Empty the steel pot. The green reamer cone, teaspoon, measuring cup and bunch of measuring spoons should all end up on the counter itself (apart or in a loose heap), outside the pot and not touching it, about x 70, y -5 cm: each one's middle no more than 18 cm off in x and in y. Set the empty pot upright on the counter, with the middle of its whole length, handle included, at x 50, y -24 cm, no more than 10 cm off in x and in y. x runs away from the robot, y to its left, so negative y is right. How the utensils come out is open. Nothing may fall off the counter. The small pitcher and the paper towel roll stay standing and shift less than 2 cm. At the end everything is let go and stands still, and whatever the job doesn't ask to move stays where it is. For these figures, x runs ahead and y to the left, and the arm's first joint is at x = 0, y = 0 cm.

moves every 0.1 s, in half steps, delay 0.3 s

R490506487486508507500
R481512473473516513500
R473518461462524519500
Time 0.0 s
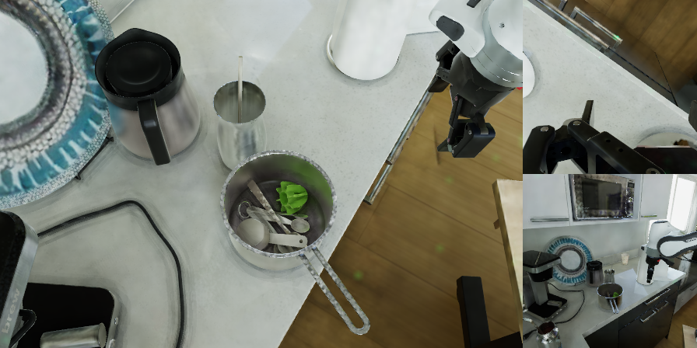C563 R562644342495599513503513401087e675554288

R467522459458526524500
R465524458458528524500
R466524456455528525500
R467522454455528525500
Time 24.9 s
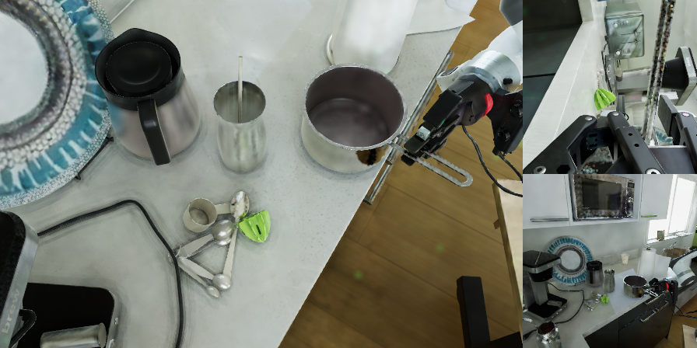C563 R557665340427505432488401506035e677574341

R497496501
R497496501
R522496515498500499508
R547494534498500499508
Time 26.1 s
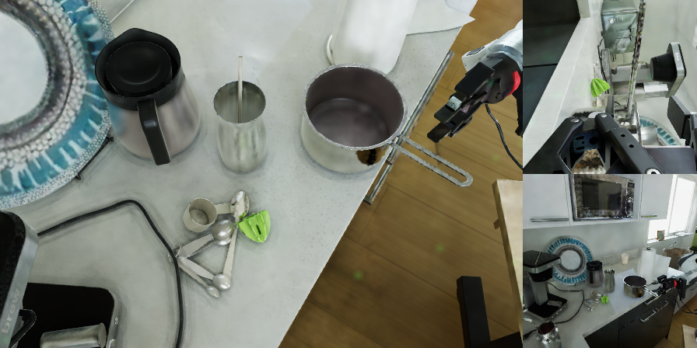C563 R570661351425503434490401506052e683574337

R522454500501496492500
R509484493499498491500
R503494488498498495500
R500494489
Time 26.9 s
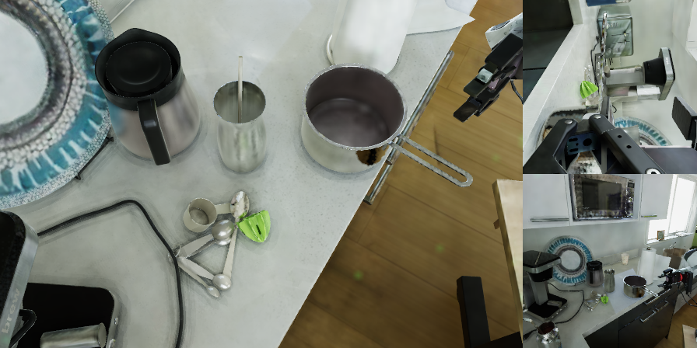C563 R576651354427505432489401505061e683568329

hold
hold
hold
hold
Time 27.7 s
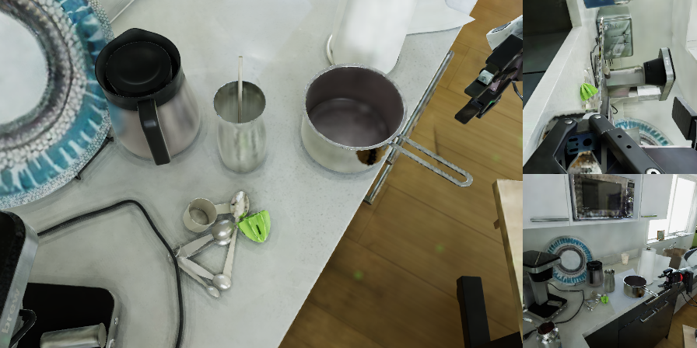C563 R576651352427505432488401506061e682567328

hold
hold
hold
hold
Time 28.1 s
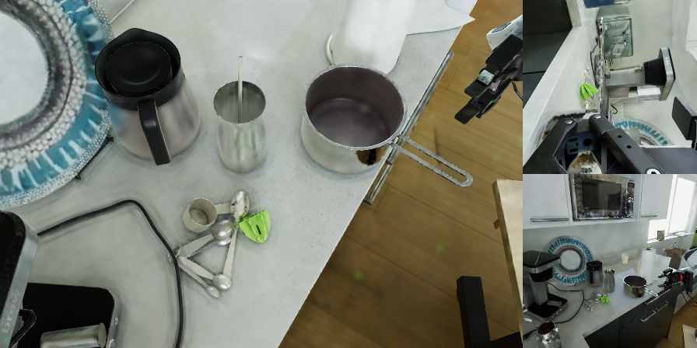C563 R576650352427505432488401506061e682567328

hold
hold
hold
hold
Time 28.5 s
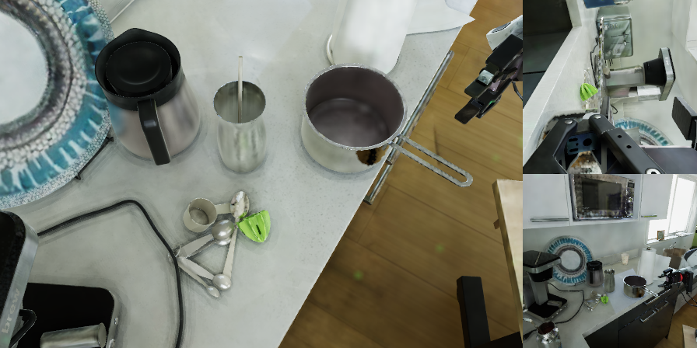C563 R576650352427505432488401506061e682567328

hold
hold
hold
hold
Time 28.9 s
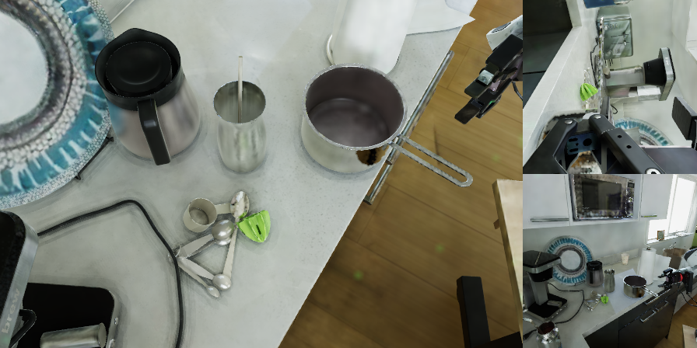C563 R576650352427505432488401506061e682567328

done
